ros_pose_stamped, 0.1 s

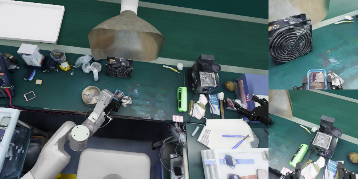R 359 -424 289, 75 33 -58, 42 -91 2, 70. L 416 26 62, 79 -44 -42, -48 -88 1, 37. Camera 148 15 847, 37 -8 -93, 6 -99 11
right_pose: {position: {x: 0.3594, y: -0.4240, z: 0.2890}, orientation: {x: -0.866, y: -0.192, z: -0.452, w: 0.091}}
right_gripper: {position: 0.0700}
left_pose: {position: {x: 0.4162, y: 0.0258, z: 0.0623}, orientation: {x: 0.818, y: -0.207, z: 0.519, w: 0.139}}
left_gripper: {position: 0.0368}

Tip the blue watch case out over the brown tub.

left_pose: {position: {x: 0.4143, y: 0.0519, z: 0.0715}, orientation: {x: 0.822, y: -0.183, z: 0.525, w: 0.125}}
left_gripper: {position: 0.0259}
